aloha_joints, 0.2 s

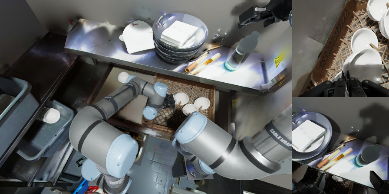R joints 44 -102 42 -53 -69 -43, 373 -356 746, 51 -1 -86, 2 -100 3, 88. L joints -123 -104 -104 -187 -89 -124, 442 -140 178, 68 -45 -57, -71 -21 -67, 5. Camera -86 38 1063, 51 -3 -86, -5 -100 0
[-2.138, -1.812, -1.811, -3.272, -1.557, -2.169, 0.05, 0.770, -1.779, 0.735, -0.926, -1.202, -0.754, 1.00]

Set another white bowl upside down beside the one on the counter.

[-2.145, -1.669, -1.880, -3.173, -1.750, -2.037, 0.00, 0.770, -1.779, 0.735, -0.926, -1.202, -0.754, 1.00]
